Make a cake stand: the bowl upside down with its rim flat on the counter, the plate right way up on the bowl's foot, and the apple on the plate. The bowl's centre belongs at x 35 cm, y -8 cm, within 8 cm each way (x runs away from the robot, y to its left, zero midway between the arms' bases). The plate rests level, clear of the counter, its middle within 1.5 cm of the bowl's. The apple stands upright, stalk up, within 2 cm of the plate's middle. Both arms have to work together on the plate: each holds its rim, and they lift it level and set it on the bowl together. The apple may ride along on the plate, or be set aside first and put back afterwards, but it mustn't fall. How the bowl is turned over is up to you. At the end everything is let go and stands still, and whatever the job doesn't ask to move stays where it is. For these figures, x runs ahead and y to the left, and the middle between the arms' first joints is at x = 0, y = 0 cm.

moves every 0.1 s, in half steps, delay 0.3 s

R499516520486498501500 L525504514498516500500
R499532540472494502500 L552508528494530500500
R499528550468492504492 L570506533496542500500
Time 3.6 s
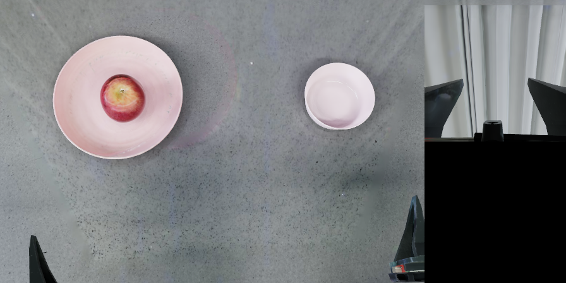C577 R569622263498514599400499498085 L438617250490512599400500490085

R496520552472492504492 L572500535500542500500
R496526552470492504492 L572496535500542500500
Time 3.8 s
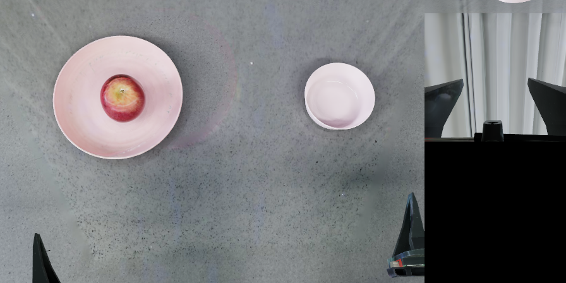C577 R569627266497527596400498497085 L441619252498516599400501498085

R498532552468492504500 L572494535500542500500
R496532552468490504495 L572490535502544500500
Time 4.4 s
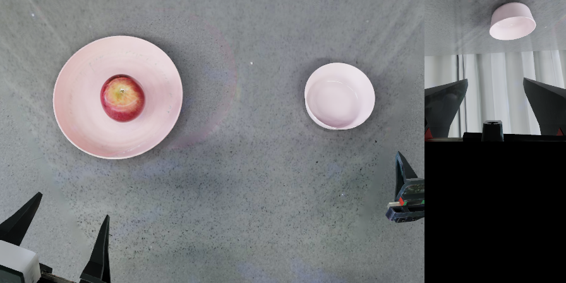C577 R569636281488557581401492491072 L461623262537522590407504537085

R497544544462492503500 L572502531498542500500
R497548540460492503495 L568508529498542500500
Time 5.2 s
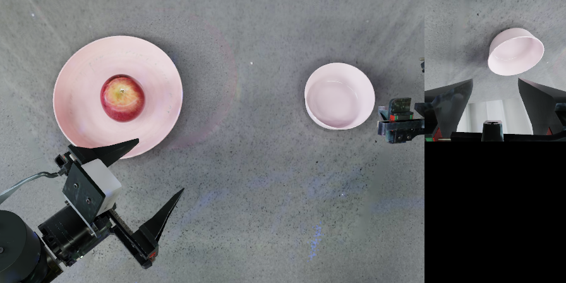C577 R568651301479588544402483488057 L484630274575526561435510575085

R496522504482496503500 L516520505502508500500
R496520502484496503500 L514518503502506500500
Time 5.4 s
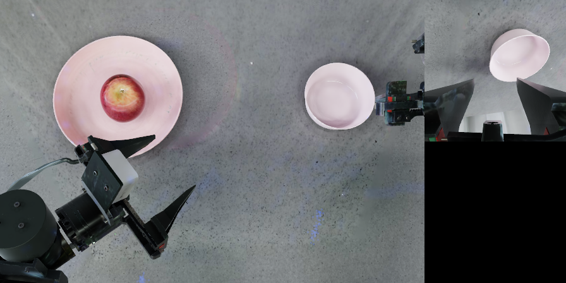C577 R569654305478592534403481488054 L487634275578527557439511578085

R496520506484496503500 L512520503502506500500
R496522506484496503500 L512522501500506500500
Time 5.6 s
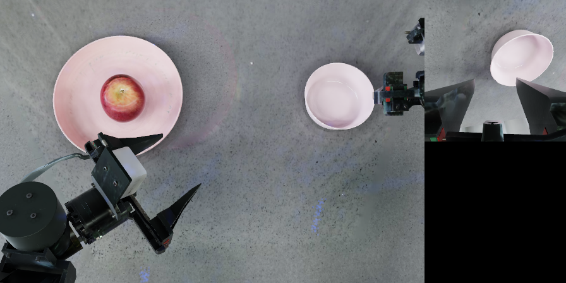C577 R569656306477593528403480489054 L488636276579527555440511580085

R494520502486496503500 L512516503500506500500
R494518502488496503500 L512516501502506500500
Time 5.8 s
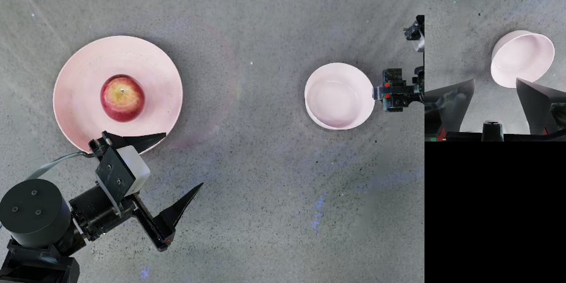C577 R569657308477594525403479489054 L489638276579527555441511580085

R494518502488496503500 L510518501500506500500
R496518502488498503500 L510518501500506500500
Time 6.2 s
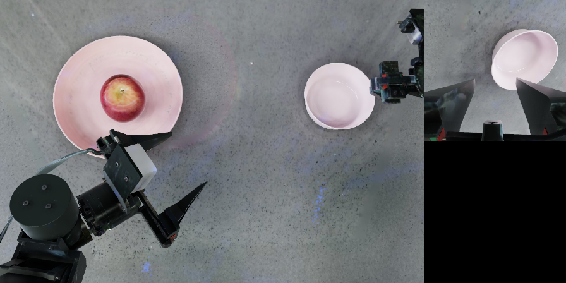C577 R568659310476595519403478489054 L490641277581527553443511581085

R496512494494498502500 L506504496
R497510492 L504504496
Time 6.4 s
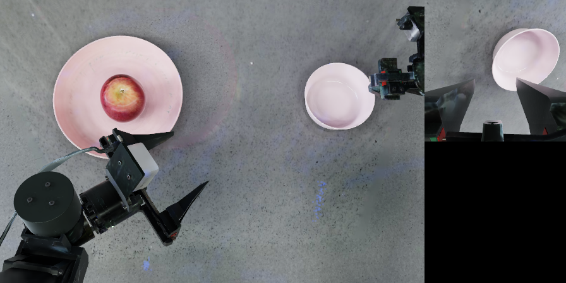C577 R568660311476596516403477489054 L491642278581527552444511582085

R496510494 L504504496
R498510496 L504504496
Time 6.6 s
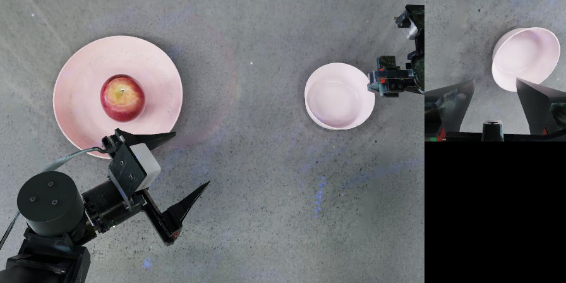C577 R568660311475596515403477489054 L491642278581526552444511582085

R498508496 L502504498
R498508496 L502504498
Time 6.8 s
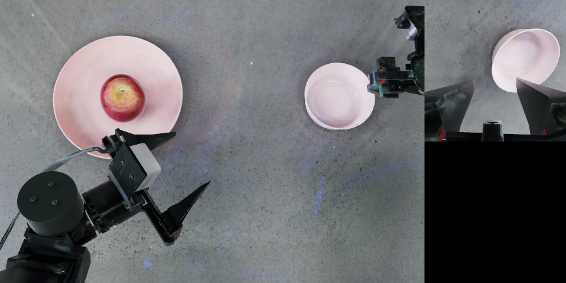C577 R568660310475596515403477489054 L491642278581526552444511582085

R498506498 L502504498
R498504498
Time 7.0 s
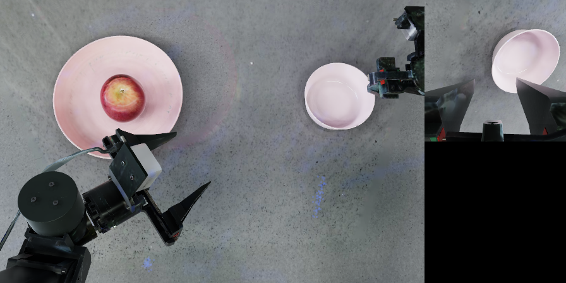C577 R568661310475596514403477489054 L491642278581526552444511582085

hold
hold
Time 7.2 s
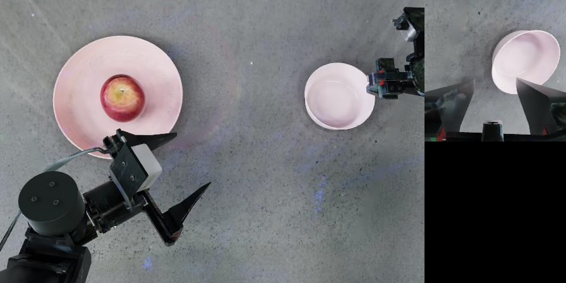C577 R568661310475596514403476489054 L492642277581527552444511582085

hold
R496530504 L500500500527510518500
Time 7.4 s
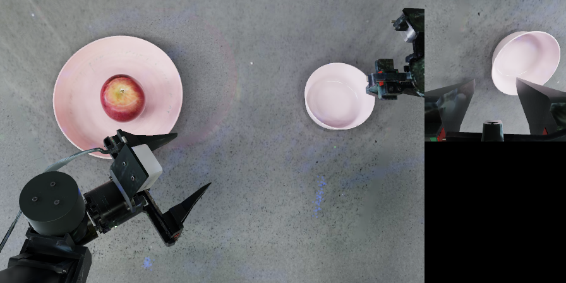C577 R568661310475596514404476489054 L492643277582527551445511582085

R491558509498500500500 L500500500554518534500
R491554509 L500500500550516531500
R491542509500500500492 L500500500560518536500
R493534514502502500492 L498502500573524545500
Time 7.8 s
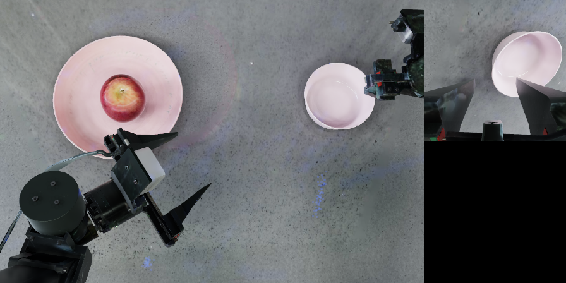C577 R567666310475596513404476489054 L492643277582527551449493586085

R493530510502502500484 L498502498583526552500
R495520508502502500487 L498502498585526554500
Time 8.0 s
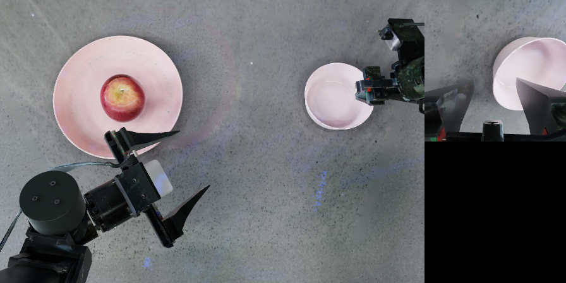C577 R566670311474596512404476488050 L492642277582526551455474585085

R498508506502502500460 L498502498554516536500
R498504502500502500465 L498504498523506516500
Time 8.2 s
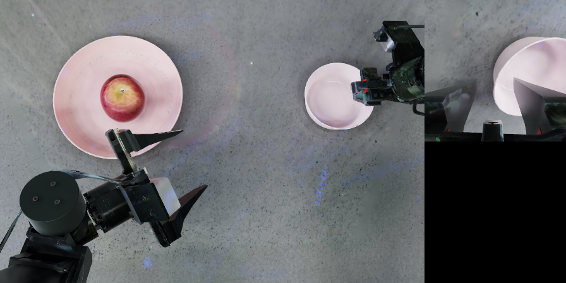C577 R566674311474596512404476488040 L492642277582526551469446578085

R500500502500502500481 L498504500504500504500
L498504500
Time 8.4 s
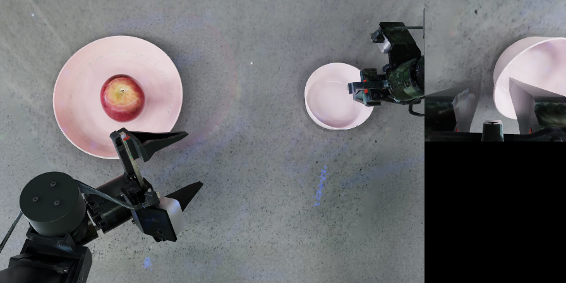C577 R565675312474596512404476488019 L492642277582526551483426566085

L498504500
L498504500
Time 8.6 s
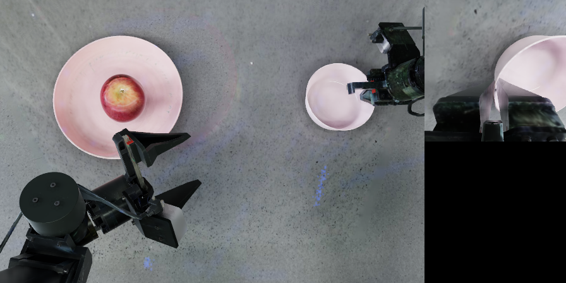C577 R565675312474596512404476488003 L492642277582526551485424564085

R498480500 L498504500529510520500
R494460498 L498502498562520538500
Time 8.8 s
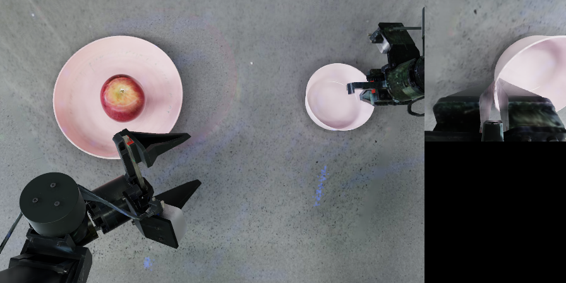C577 R565675312474596512404476488003 L492643277582526551485424564085

R475450488498500506497 L500500500581526550500
R457450481495500510497 L500500500587528552500
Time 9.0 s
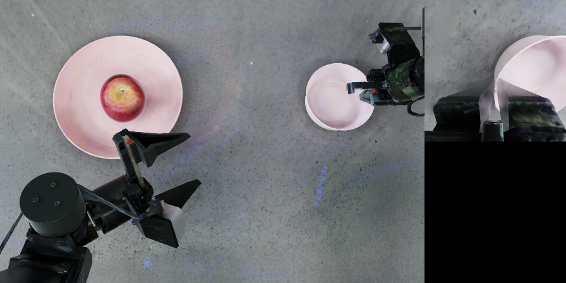C577 R565675312474596512404476489003 L492643277582527551489421560085

R446462472491500515497 L500500500556518534500
R442468466489502517497 L500500498525508516500
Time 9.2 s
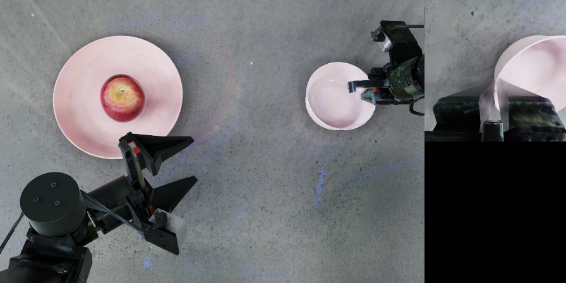C577 R564670311474596512404475489003 L492643277582527551506408539085

R440476466487502519497 L498500500506502504500
R440480466487502519497
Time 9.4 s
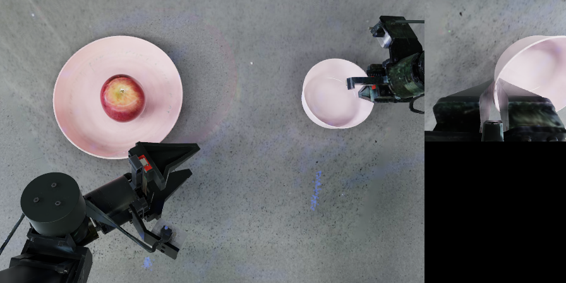C577 R559666309470595510405471489003 L492643277582527551521404518085

R438484466489500519497
R436484464489500519497
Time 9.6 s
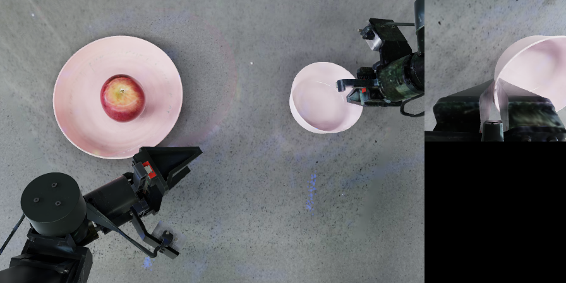C577 R553664306464593506407465491003 L492643277582527551523404515085

R436484466489502521497
R436486466489502521497
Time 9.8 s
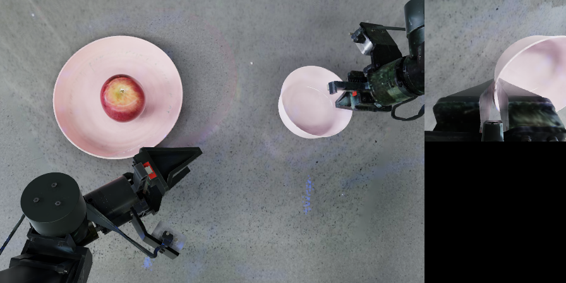C577 R547663303459591502409459492003 L492643277582528551523404515085

R436486468489502521497
R436484470489500521497
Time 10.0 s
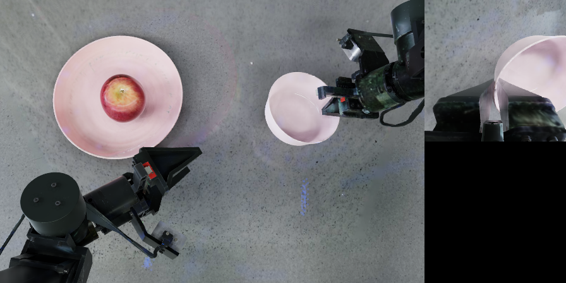C577 R541662299454589499412454494003 L492643277581528551523404515085

R440484472491500519497
R450486475493502516497
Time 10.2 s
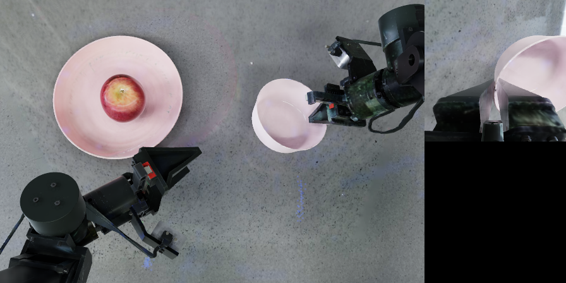C577 R535662296448585495415448497003 L491643277581528551523404515085

R459486481495502514497
R477488490497500510497
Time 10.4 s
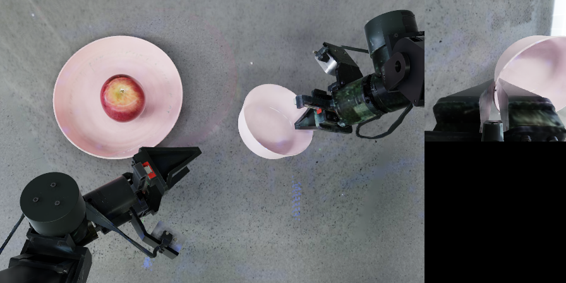C577 R530661293443582492418443499003 L491643277581528551523404515085

R480490493497500508497
R481492491497500508497
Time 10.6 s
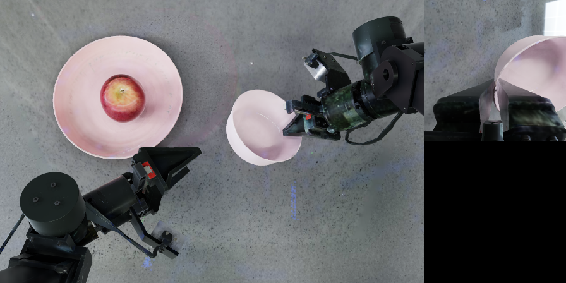C577 R526660290440580491420440501003 L491643277581528551523404515085

R479492491497500508497
R481490491497500508497
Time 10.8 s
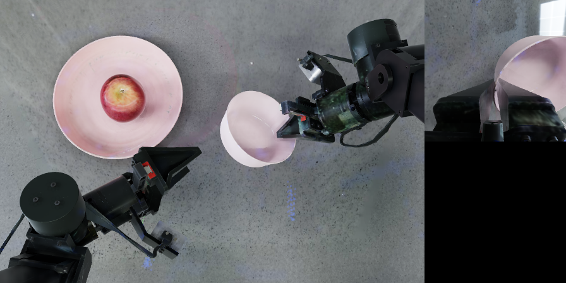C577 R525660290439578490421439501003 L491643277582528551523404515085

R480490493498500506497
R484492493498500506497
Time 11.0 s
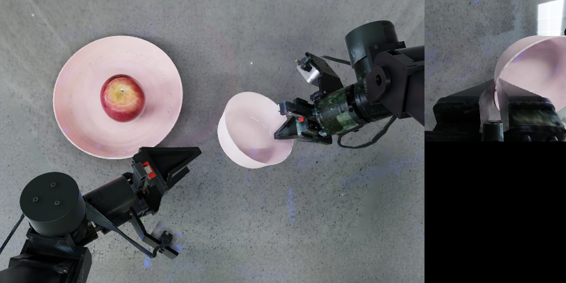C577 R523660289437577489422437502003 L492643277582528551523404515085

R482492493500500506497
R486492493500500506497
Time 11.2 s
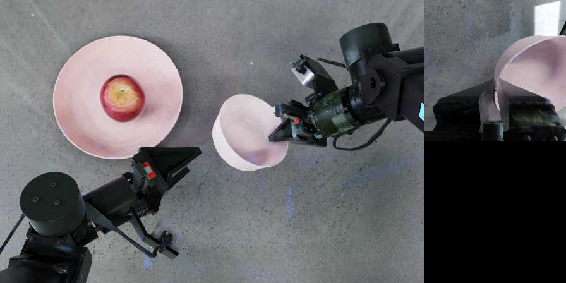C577 R521659288436576488423436503003 L491643277582528551523404515085

R490492497
R496492500
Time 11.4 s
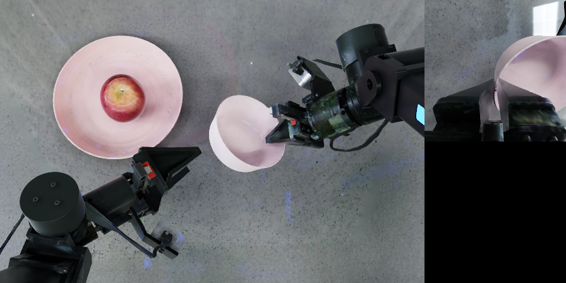C577 R520659287435575488424435504003 L491643277582528551523404515085

R498494500
R498494500
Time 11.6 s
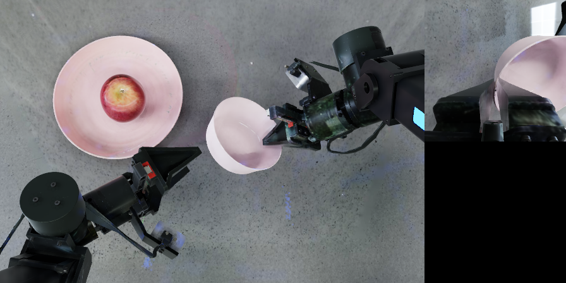C577 R519659287435575487425434504003 L491643277582528551523404515085

R498492500
R498494500
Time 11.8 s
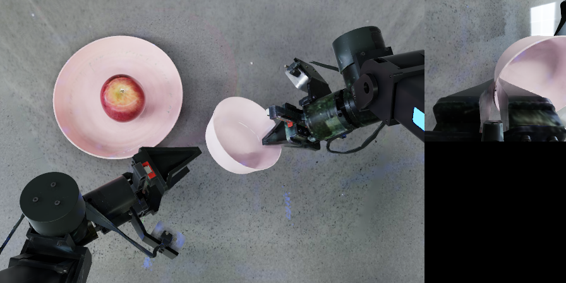C577 R519659287434574487425434504003 L491643277582528551523404515085

hold
hold
hold
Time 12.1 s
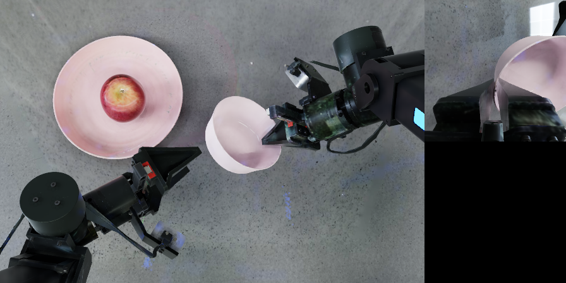C577 R519658287434574488425434504003 L491643277582528551523404515085

L527500512504500504500
L555502524507500511500
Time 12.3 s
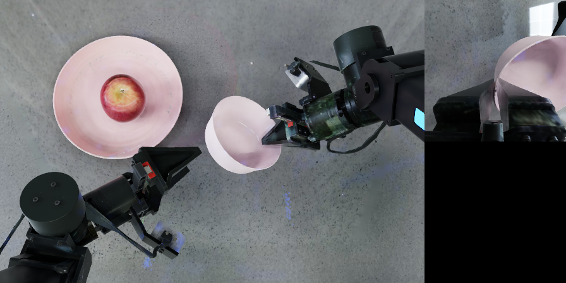C577 R519658287434574488425434504003 L491643277582528551523404515085

L554508528503498510500
L538516527500496506500
L521516519498496502489
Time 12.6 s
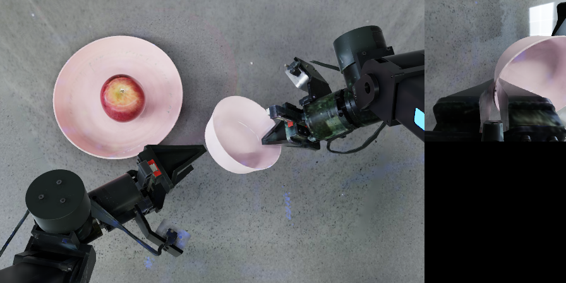C577 R519658287434574488425434504003 L497643279582528550525404512085

L513512513498498500489
L505504508500498500460
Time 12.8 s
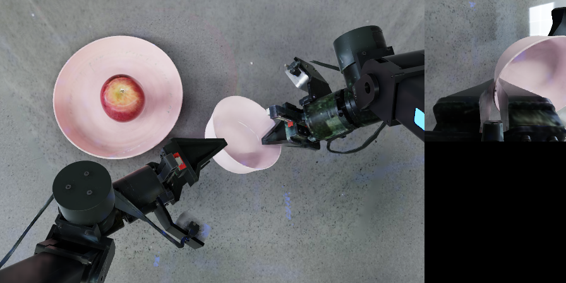C577 R519658287434574488425434504003 L501644282581530551528405512085

L504500504500498500460
L502500502500498500460
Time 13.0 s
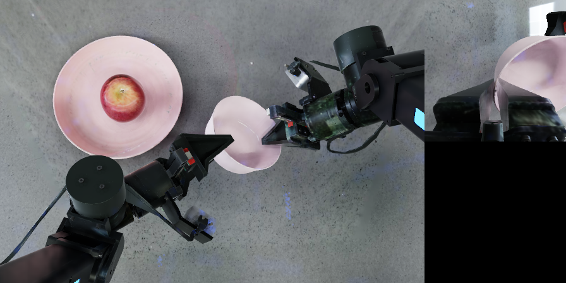C577 R519658287434574488425434504003 L502645283581530551528405513076

L502502502500498500460
L502502502500498500460
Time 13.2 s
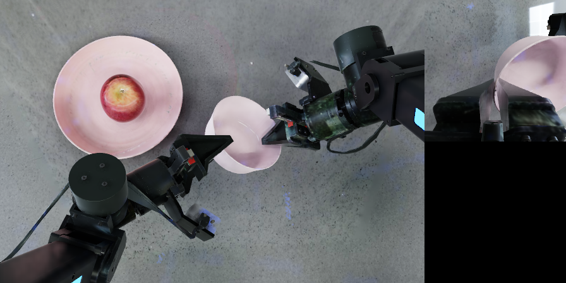C577 R519658287434574488425434504003 L502645283581530551528405513056

L502500502500498500460
R498500500500500500517
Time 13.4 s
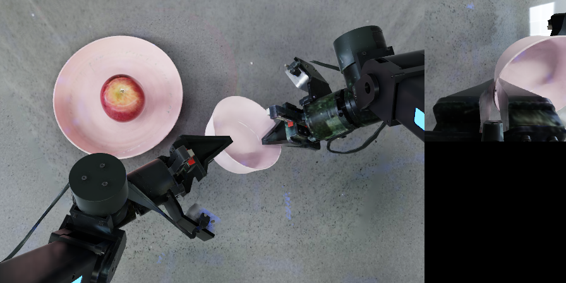C577 R519658287434574488425434504003 L503645283581530551528405513056

R498500500500500500517
R500500500500500500512
